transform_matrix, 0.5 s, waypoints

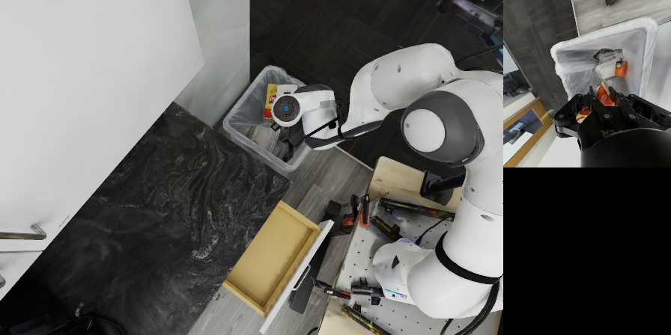R 483 -371 -18, 2 -38 -93, 39 85 -34, 41. Camera 426 112 998, 10 -24 -97, -92 -40 1
matrix: -0.919 0.393 0.020 0.483 0.357 0.854 -0.378 -0.371 -0.165 -0.340 -0.926 -0.018; gripper: 0.041

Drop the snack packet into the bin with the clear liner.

matrix: -0.911 0.411 0.019 0.473 0.375 0.850 -0.370 -0.379 -0.169 -0.330 -0.929 -0.058; gripper: 0.004
